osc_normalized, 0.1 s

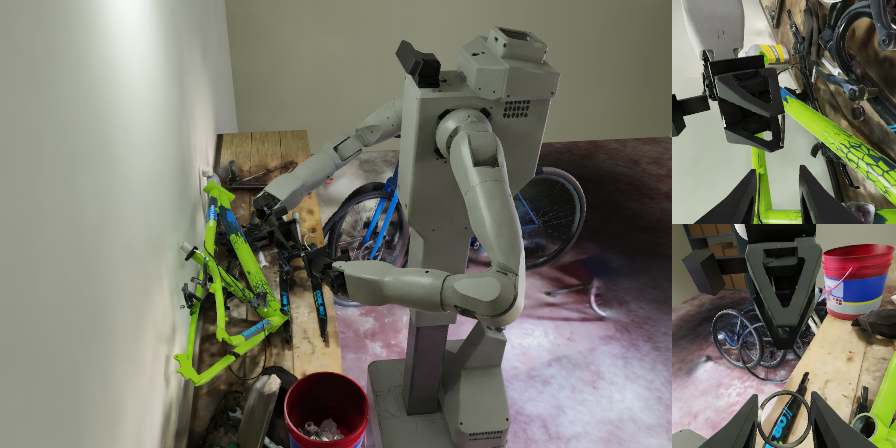R 490 99 230, -44 88 -18, 90 43 -13, 32. L 462 163 244, 39 -88 -29, -17 24 -96, 26. Camera 534 1576 1332, -9 -82 -56, -99 11 0

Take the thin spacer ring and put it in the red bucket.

[0.000, 0.000, 0.002, 0.000, 0.000, 0.000, 0.56, -0.001, -0.005, -0.004, 0.000, 0.000, 0.000, 0.43]
